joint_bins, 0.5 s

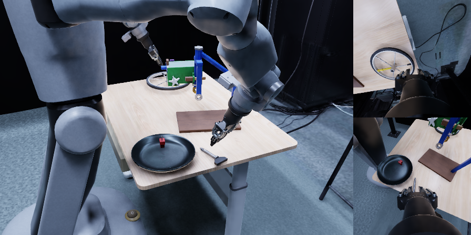R joints 36 40 -103 89 33 7 -48, 402 -184 66, -14 42 -90, 93 37 3, 29. L joints 123 27 -34 -73 77 -1 -24, 485 557 68, 48 -15 -86, 29 96 -1, 33. Camera -24 -905 628, 33 81 -49, 93 -38 -1

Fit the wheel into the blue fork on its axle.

123 127 128 120 139 124 124 76 128 128 128 128 128 128 128 84
